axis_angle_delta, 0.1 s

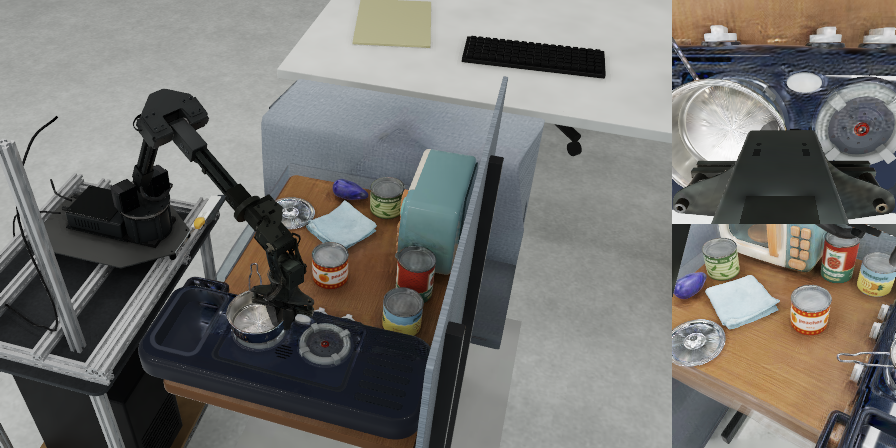R 350 -193 80, -1 -1 -100, 100 0 -1, 8. Camera 658 -913 956, -22 72 -66, 96 29 0

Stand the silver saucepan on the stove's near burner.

position: 0.0 -0.1 -0.2; rotation: -0.32 -0.93 -0.18 0.9; gripper: 0.0
